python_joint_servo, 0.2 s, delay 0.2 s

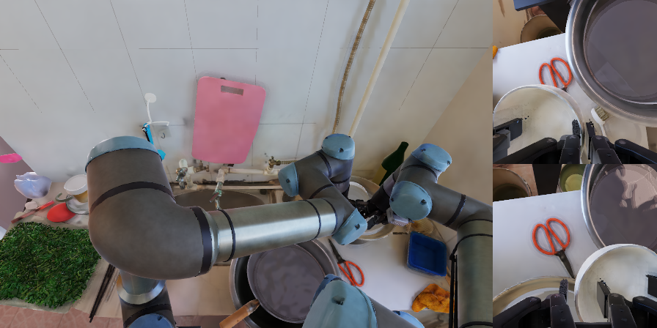R joints 52 -117 130 -99 -81 -26, 320 -310 269, 3 19 -98, 18 96 19, 35. L joints 24 -78 100 -122 -96 -55, 339 -212 270, -4 -18 -98, 18 97 -18, 9. Camera -108 74 982, 70 -1 -72, -1 -100 0
right.servo_j([0.916, -2.041, 2.269, -1.725, -1.408, -0.461])
right.gripper.move(0.035)
left.servo_j([0.417, -1.354, 1.739, -2.121, -1.681, -0.961])
left.gripper.move(0.009)

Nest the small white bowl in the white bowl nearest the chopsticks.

right.servo_j([0.817, -2.077, 2.205, -1.608, -1.451, -0.776])
left.servo_j([0.420, -1.360, 1.746, -2.124, -1.683, -0.959])
left.gripper.move(0.000)
